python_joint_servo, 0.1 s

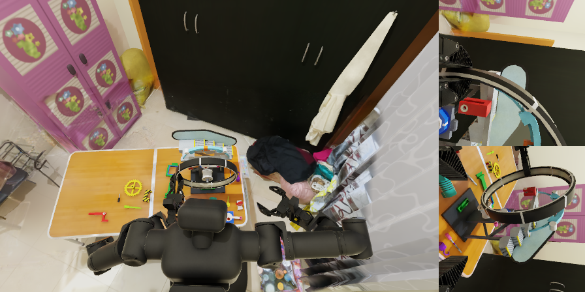R joints 2 -103 67 -114 -53 -57 7, 301 -275 327, 61 75 -27, 78 -63 0, 105. L joints 10 50 -48 -125 19 -20 60, 392 171 330, 100 2 3, 2 -99 11, 15. Camera -142 -42 1521, 52 -1 -85, 2 -100 2
right.servo_j([0.031, -1.801, 1.167, -1.985, -0.922, -0.988, 0.130])
right.gripper.move(0.105)
left.servo_j([0.169, 0.872, -0.846, -2.173, 0.339, -0.350, 1.040])
left.gripper.move(0.015)

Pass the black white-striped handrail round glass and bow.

left.servo_j([0.126, 0.845, -0.824, -2.171, 0.405, -0.311, 1.022])
left.gripper.move(0.000)
